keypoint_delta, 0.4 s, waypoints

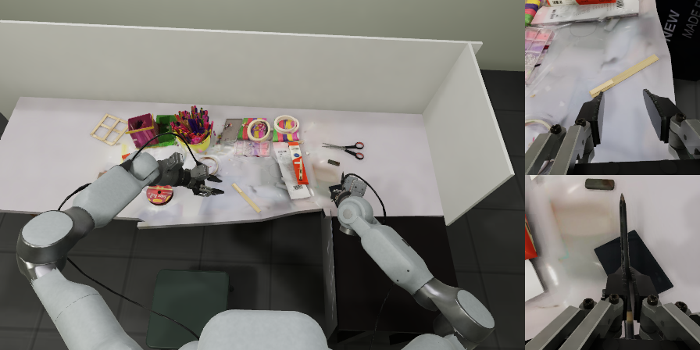R 310 1181 578, 12 82 57, 97 4 -25, 8. L -116 1131 573, 69 71 16, 22 0 -97, 38. Camera 1233, 2 88 48, 100 -2 0

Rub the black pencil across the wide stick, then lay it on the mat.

R505503499510501498495499503 L500500500501500496499500504
